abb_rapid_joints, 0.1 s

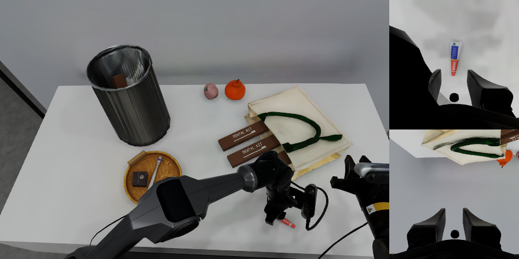R joints -11 55 -9 -9 -20 6, 276 -317 273, 95 -5 -31, 6 100 1, 26. L joints -62 143 -114 -15 59 62, 207 -172 81, -12 -22 -97, 89 -45 -1, 39. Camera -9 7 851, 54 10 -84, 7 -99 -8
T_ROB_R: MoveAbsJ [-11.4,54.6,-9.3,-8.7,-20.5,5.9], vmax, fine, tool0;
T_ROB_R: g_MoveTo 26.3;
T_ROB_L: MoveAbsJ [-62.3,143.3,-114.4,-14.5,59.2,61.9], vmax, fine, tool0;
T_ROB_L: g_MoveTo 39.1;

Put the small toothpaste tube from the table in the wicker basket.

T_ROB_R: g_MoveTo 26.5;
T_ROB_L: MoveAbsJ [-65.8,152.8,-127.8,-13.4,62.5,57.1], vmax, fine, tool0;
T_ROB_L: g_MoveTo 39.8;
